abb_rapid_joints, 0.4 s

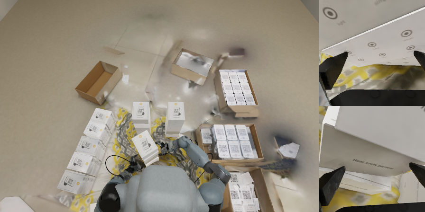R joints -38 61 -29 72 -20 39 -43, 332 69 138, -16 83 -54, 67 49 56, 101. L joints 111 -67 -29 -103 30 -17 13, 252 171 136, 71 -46 -54, -71 -52 -48, 101. Camera 47 19 1499, 48 2 -88, 7 -100 1
T_ROB_R: MoveAbsJ [-38.1,61.1,-28.5,72.4,-19.6,39.1,-43.4], vmax, fine, tool0;
T_ROB_R: g_MoveTo 101.4;
T_ROB_L: MoveAbsJ [110.5,-67.0,-29.0,-103.0,29.6,-16.5,13.2], vmax, fine, tool0;
T_ROB_L: g_MoveTo 101.4;

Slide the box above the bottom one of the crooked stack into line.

T_ROB_R: MoveAbsJ [-43.8,57.0,-25.5,78.5,-20.6,31.4,-37.1], vmax, fine, tool0;
T_ROB_L: MoveAbsJ [101.4,-60.6,-27.6,-99.6,25.6,-20.2,22.8], vmax, fine, tool0;
